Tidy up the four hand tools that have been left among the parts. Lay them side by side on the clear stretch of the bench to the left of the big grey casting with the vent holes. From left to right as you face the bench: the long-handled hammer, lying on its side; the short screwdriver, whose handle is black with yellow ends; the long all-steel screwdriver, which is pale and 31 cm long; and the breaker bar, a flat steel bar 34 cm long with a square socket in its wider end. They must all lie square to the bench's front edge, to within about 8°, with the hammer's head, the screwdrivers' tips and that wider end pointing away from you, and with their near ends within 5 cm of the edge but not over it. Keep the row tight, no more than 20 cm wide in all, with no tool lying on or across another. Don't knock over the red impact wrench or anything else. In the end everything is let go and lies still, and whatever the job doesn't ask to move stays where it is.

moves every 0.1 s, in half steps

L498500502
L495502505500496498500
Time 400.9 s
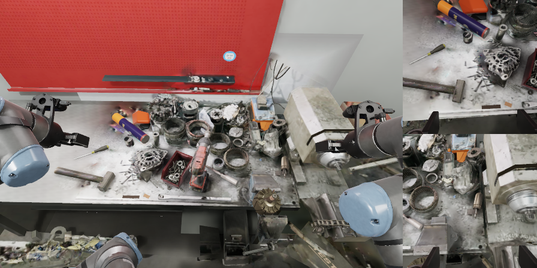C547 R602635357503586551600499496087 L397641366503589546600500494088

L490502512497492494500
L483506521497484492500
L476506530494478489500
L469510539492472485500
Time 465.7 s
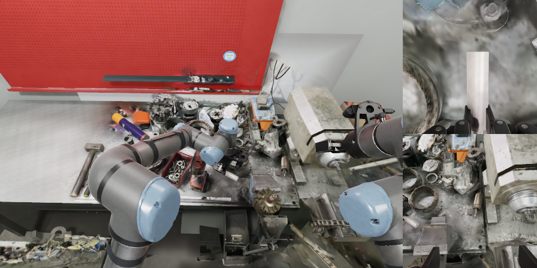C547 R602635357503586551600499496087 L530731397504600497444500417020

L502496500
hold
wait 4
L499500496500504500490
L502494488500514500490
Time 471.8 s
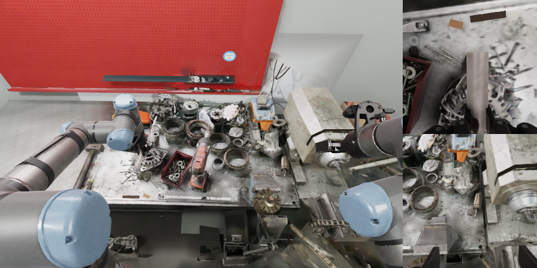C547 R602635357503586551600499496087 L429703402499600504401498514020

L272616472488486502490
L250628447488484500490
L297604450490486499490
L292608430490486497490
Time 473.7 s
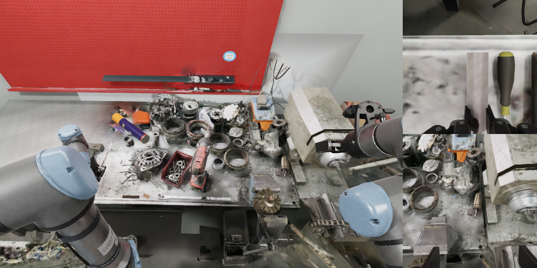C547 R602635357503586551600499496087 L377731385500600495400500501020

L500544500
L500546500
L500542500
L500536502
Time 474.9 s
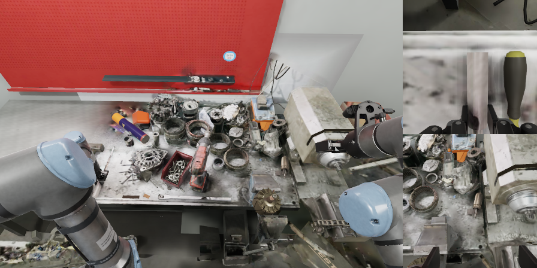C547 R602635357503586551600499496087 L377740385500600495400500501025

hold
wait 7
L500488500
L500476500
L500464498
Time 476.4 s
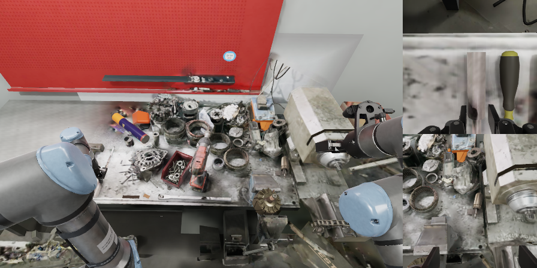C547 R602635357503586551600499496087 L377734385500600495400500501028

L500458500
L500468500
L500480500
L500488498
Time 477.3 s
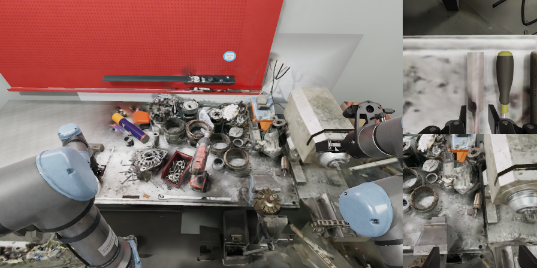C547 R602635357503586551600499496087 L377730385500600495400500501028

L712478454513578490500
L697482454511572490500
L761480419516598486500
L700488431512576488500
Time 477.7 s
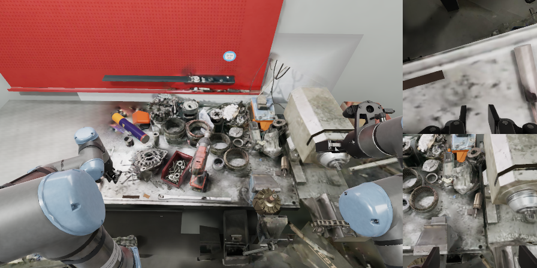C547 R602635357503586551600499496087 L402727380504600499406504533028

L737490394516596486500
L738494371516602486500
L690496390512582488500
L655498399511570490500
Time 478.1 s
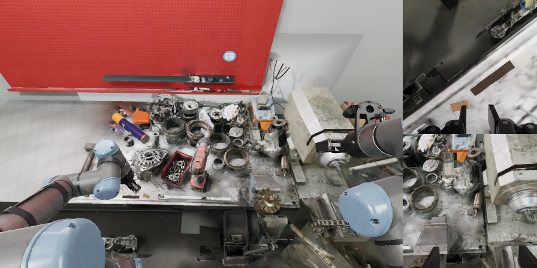C547 R602635357503586551600499496087 L429726368510599503425505566028

L597500432507544495500
L559502457506528497500
L531502475504514497500
L514502488502508498500
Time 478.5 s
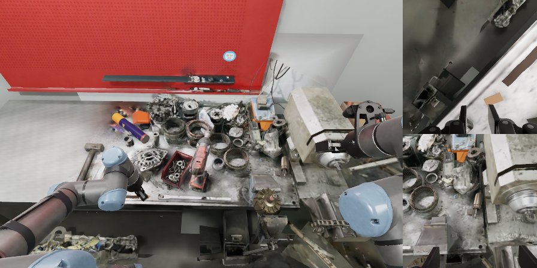C547 R602635357503586551600499496087 L438725362512599504436505576028

L507502493
L503502495
L502502498
L502502498
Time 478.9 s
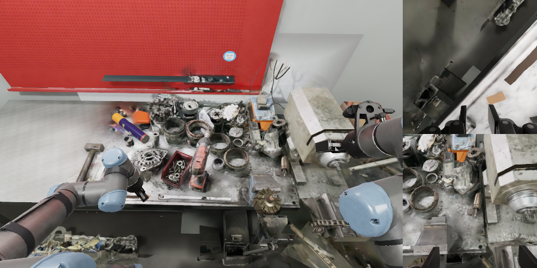C547 R602635357503586551600499496087 L438725361513599504437505577028

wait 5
L525504509504512497500
L589510530513542492500
L676518548524582482500
L760526552535616475500
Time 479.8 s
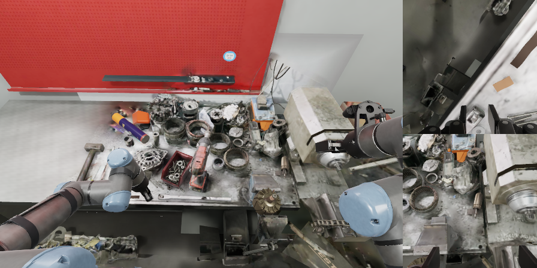C547 R602635357503586551600499496087 L448727364517598506449503586028

L726522543531600477500
L745524522533606475500
L707520505527588478500
L653514498520564483500
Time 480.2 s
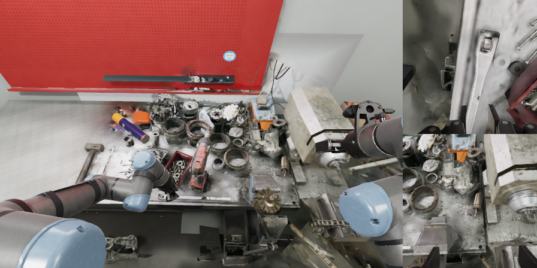C547 R602635357503586551600499496087 L476730367530595509490494599028

L598508496513540490500
L554504498507522495500
L526502500504510497500
L512500502
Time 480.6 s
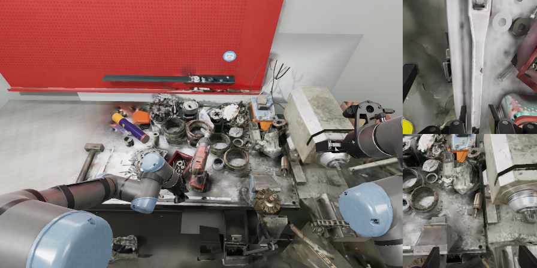C547 R602635357503586551600499496087 L485731367534594508503490600028

L507498503
L505498503
L503498504
L503498504
L503498504
L501498504
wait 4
L504510501
L507522503
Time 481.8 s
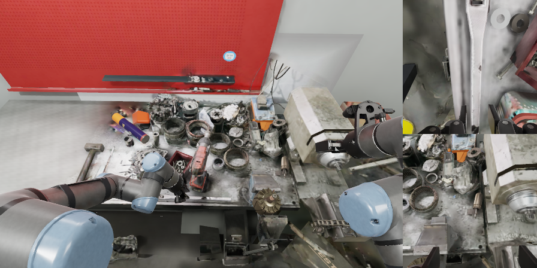C547 R602635357503586551600499496087 L486731367534594508503490599028

L510534503
L512542502
L514544502
L512542500
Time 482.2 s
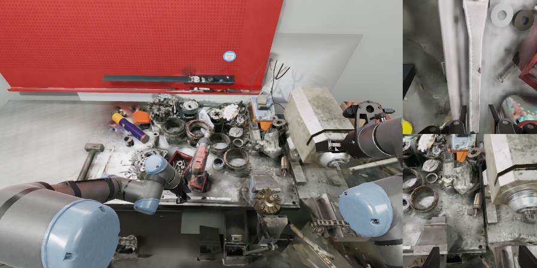C547 R602635357503586551600499496087 L487735368535593509503490599028

L510536499
L508530497
L506524497
L504518497
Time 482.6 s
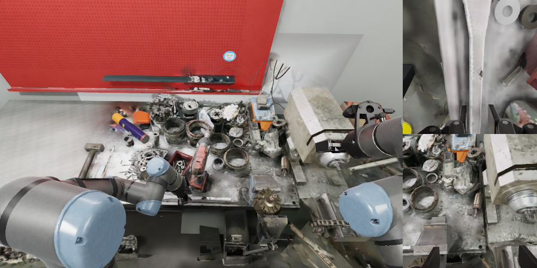C547 R602635357503586551600499496087 L488739368535593509503490599028

L502514498
L501510496500500500472
L499506496500500500472
L499504496500500500472
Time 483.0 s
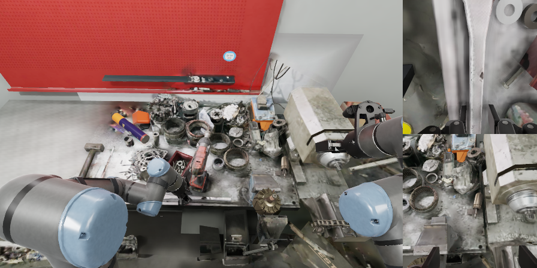C547 R602635357503586551600499496087 L489740368535593509503489599021

L499502496
L499502496500500500486
L499502496498500500486
L499502496498500500486
L499502496
L499502496
L499502496
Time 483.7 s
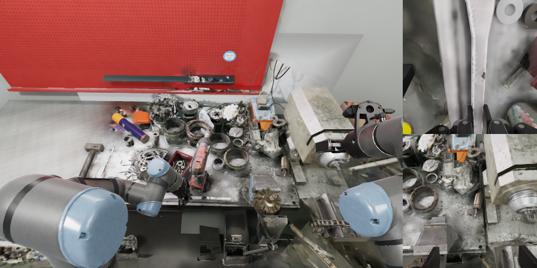C547 R602635357503586551600499496087 L489740368535593509503490599014

hold
L495492493
L492480489
L490470487
L488460488
L486456486
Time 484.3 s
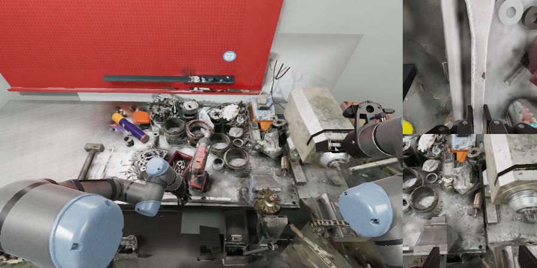C547 R602635357503586551600499496087 L488737367534594508504490599014

L486456484
L486454484
L488462486
L490472489
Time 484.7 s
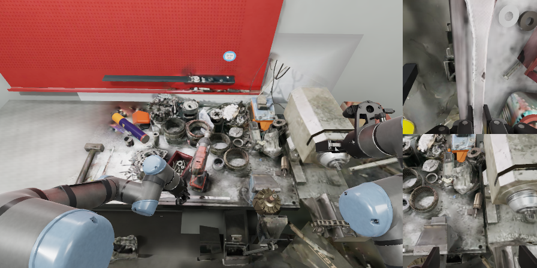C547 R602635357503586551600499496087 L486732365534594508504490599014

L493482493
L495490497
L498496498
hold
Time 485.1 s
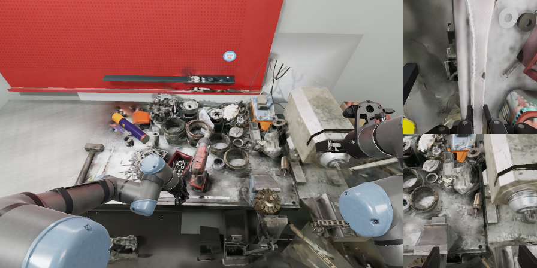C547 R602635357503586551600499496087 L486730365534594508504490599014

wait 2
L494498501502500502490
L477492507503504504490
L450482517505508505490
L419472526508514511490
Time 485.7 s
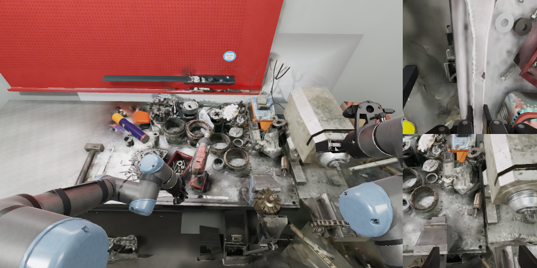C547 R602635357503586551600499496087 L483729365534594509505489599014

L385462530510520515490
L357452532512526516490
L334444528513530520490
L319438520511534521490
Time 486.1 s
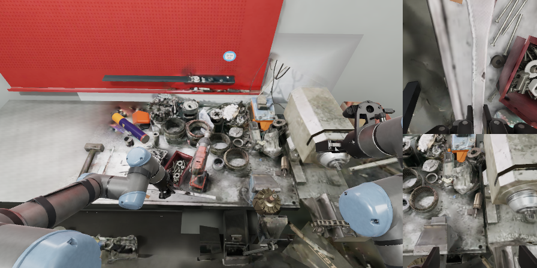C547 R602635357503586551600499496087 L467724369528595510516485598014

L311436505509536523490
L309434491507538523490
L315434478505538522490
L328438468503538520490
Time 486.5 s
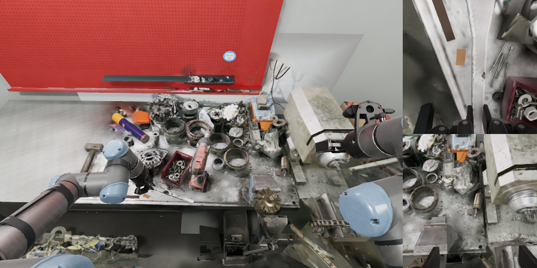C547 R602635357503586551600499496087 L445716369521597509532484593014

L345444459501536518490
L369452456500532514490
L395460460500526512490
L425470468499520508490
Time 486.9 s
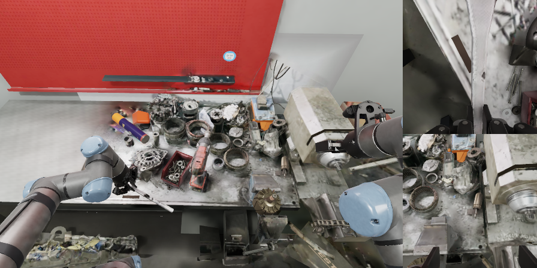C547 R602635357503586551600499496087 L428711364516599507545487588014

L451480479499512506490
L472488488501508504490
L485492494
L492496499
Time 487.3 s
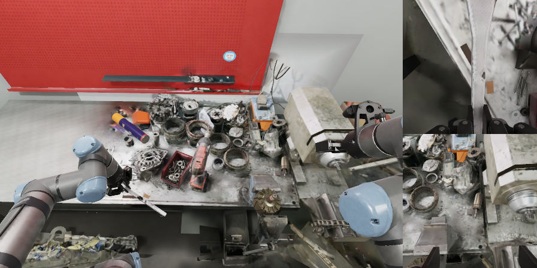C547 R602635357503586551600499496087 L424709361514599506549487586014

L496498501
hold
L495498505498502500490
L484496518496510503490
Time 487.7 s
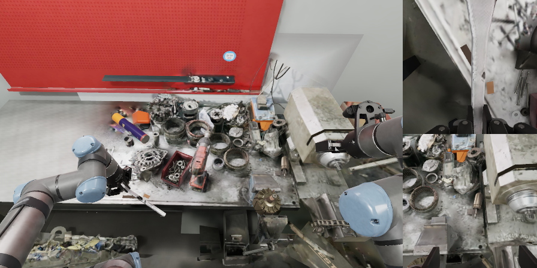C547 R602635357503586551600499496087 L424709362514599506550488586014

L471492540494522503490
L453488569491536505490
L435490596487550508490
L418496621483562508490
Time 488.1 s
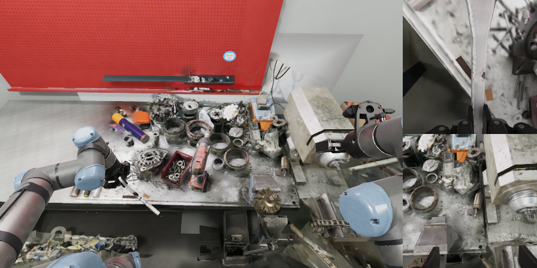C547 R602635357503586551600499496087 L419708368512599501561492579014

L405508641479574507490
L395524656475582506490
L388542665472588504490
L386560668472592500490
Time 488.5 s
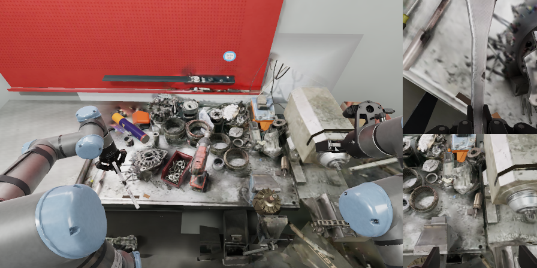C547 R602635357503586551600499496087 L407709386508599488583500555014

L388578663471592496490
L395590654471588494490
L402596637473582492490
L414596617475572491490
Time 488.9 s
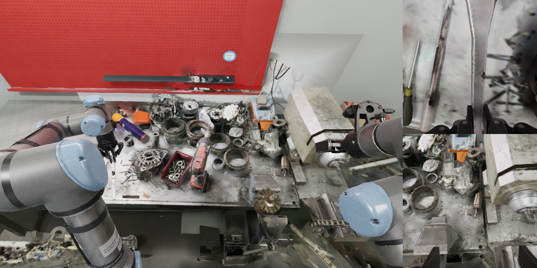C547 R602635357503586551600499496087 L394719405503597474598503521014

L431586595479560491490
L449568568483544492490
L468546543489528495490
L481528525493516497490
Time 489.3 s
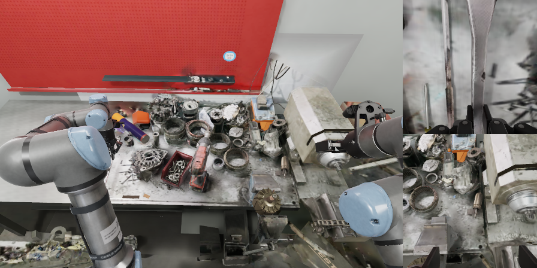C547 R602635357503586551600499496087 L387728414500594467600501501014

L490516514496508499490
L495508507
L497504505
hold
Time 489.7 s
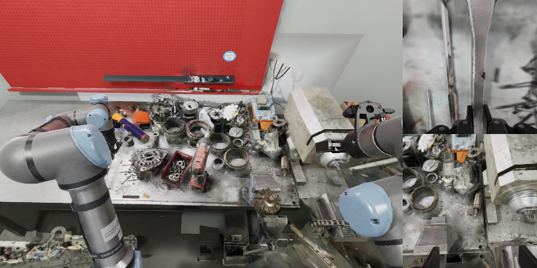C547 R602635357503586551600499496087 L386729415499594466600500498014

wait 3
L498512500
L500524500
L500536500
L500544500
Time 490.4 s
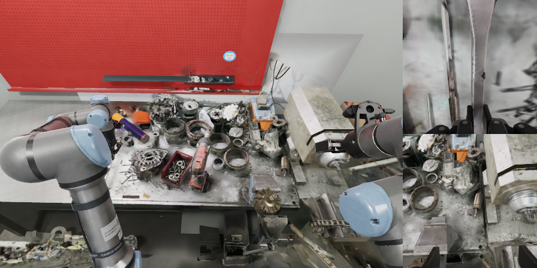C547 R602635357503586551600499496087 L386731415499594466600500498014

L502550498
L502544498
L502540498
L502534498
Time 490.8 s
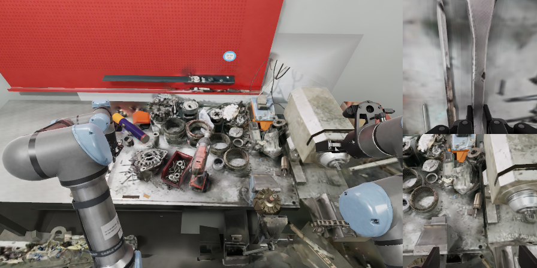C547 R602635357503586551600499496087 L386736415499594466600500498014

L502528498
L502522498
L502516498
L502512498
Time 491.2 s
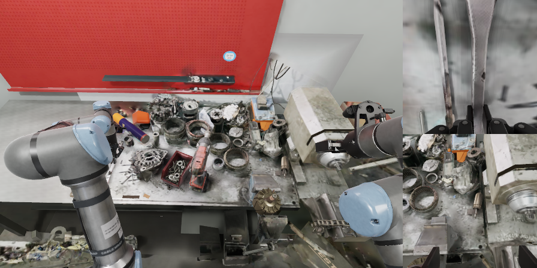C547 R602635357503586551600499496087 L386739415499594466600500498014

L502508498500500500514
L502506498500500500509
L502504498500500500509
L502504498500500500509
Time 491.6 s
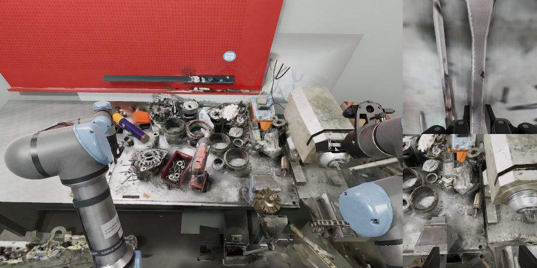C547 R602635357503586551600499496087 L386739415499594466600500498022

L502504498
L502502498
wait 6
L500488500
L500476500
L500464500
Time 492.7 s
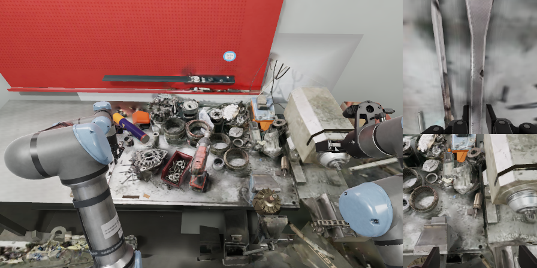C547 R602635357503586551600499496087 L386739415499594465600500498023

L500454502
L498454502
L498452502502500500540
L498452502502500500540
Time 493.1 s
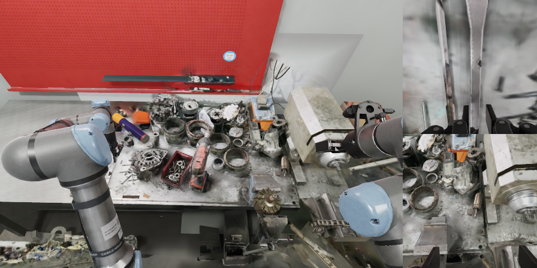C547 R602635357503586551600499496087 L386734415499594465600500498023

L499456504502500500540
L499466504500500500540
L499476504500500500533
L498484502500500500518
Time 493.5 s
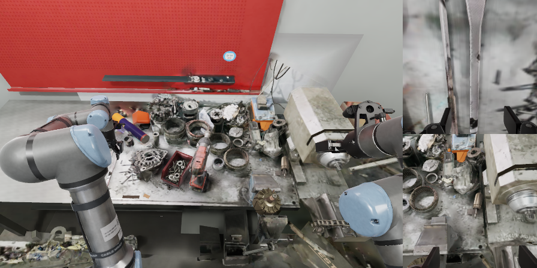C547 R602635357503586551600499496087 L386730415499594465600500498063

L498490502500500500507
L498492502502500500507
L498494502
L498494502
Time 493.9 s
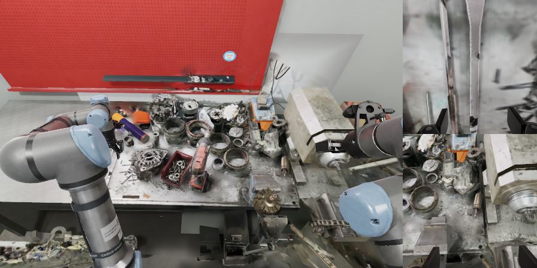C547 R602635357503586551600499496087 L386730415499594465600500498070

L498496502
L498496502
L498496502
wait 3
L494482499502500500500
L482436488510498499500
L468372472520498497500
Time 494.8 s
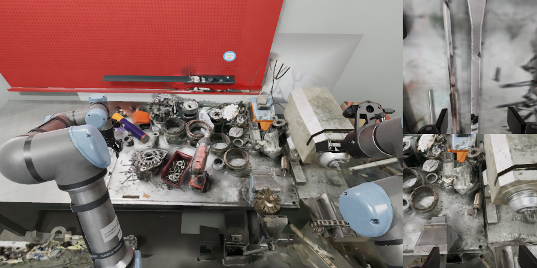C547 R602635357503586551600499496087 L385727415500595467600500498070

L456308450532498497500
L451260422540498496500
L462302431534500497500
L466294414536500499500
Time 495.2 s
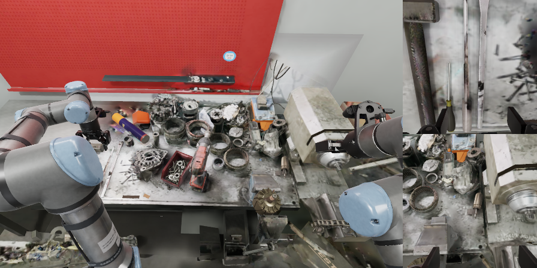C547 R602635357503586551600499496087 L380702408501598481600498499070

L474304405536500501500
L482316400537500503500
L488350413531500504500
L495398436521500503500
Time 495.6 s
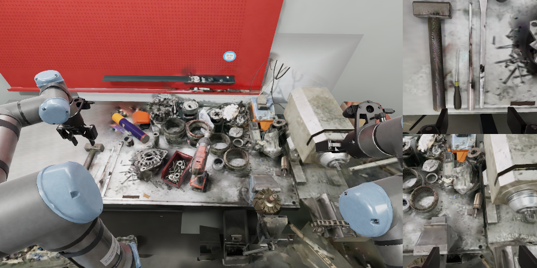C547 R602635357503586551600499496087 L377680397500600496600499499070

L498442460512500502500
L501472478506500501500
L501488490
L501496494
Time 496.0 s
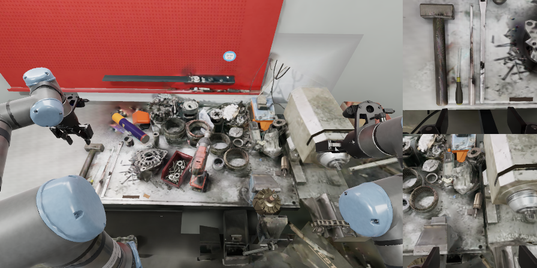C547 R602635357503586551600499496087 L377674394500600500600500499070

L500500498
hold
hold
hold
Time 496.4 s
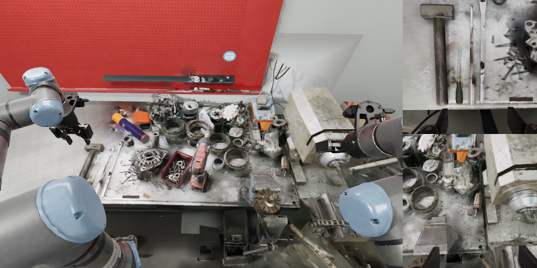C547 R602635357503586551600499496087 L377674394500600500600500499070

hold
hold
hold
hold
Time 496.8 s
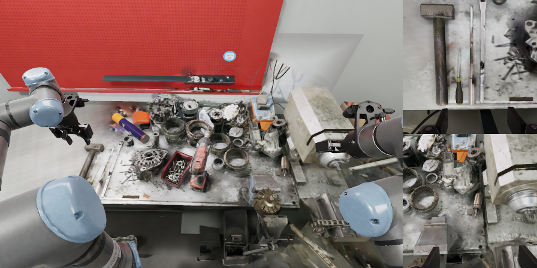C547 R602635357503586551600499496087 L377674394500600500600500499070

hold
hold
hold
hold
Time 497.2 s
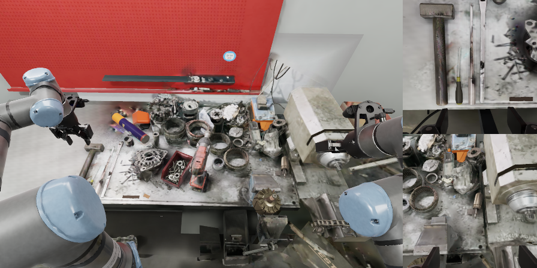C547 R602635357503586551600499496087 L377674394500600500600500499070

done
